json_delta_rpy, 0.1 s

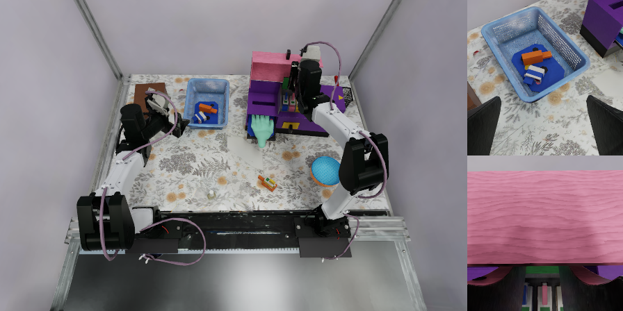R 515 -222 251, 96 -9 -26, -10 -100 1, 32. L 360 224 211, 81 -55 -21, -56 -83 0, 92. Camera -193 41 940, 47 -2 -88, -1 -100 2

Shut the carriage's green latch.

{"right": {"position": {"x": -0.3, "y": 0.1, "z": -0.4}}}
